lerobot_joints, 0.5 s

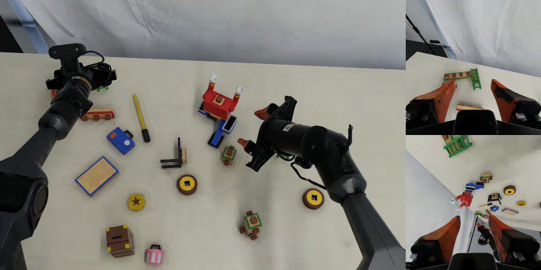R joints 6 94 -69 34 37 105, 394 -132 228, 52 45 -73, -83 48 -30, 63. L joints -10 122 -89 50 18 -62, 586 285 151, 78 17 -60, 21 -98 0, 77. Camera -17 -42 989, 46 2 -89, 4 -100 0
{"right_j1.pos": 5.6, "right_j2.pos": 93.5, "right_j3.pos": -68.5, "right_j4.pos": 34.1, "right_j5.pos": 37.2, "right_j6.pos": 105.3, "right_grip.pos": 63, "left_j1.pos": -9.8, "left_j2.pos": 122.3, "left_j3.pos": -88.8, "left_j4.pos": 50.2, "left_j5.pos": 17.8, "left_j6.pos": -62.1, "left_grip.pos": 77}

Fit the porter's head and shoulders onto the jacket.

{"right_j1.pos": 5.6, "right_j2.pos": 93.5, "right_j3.pos": -68.5, "right_j4.pos": 34.1, "right_j5.pos": 37.2, "right_j6.pos": 105.3, "right_grip.pos": 64, "left_j1.pos": -3.8, "left_j2.pos": 125.5, "left_j3.pos": -84.5, "left_j4.pos": 56.0, "left_j5.pos": 15.0, "left_j6.pos": -68.7, "left_grip.pos": 75}
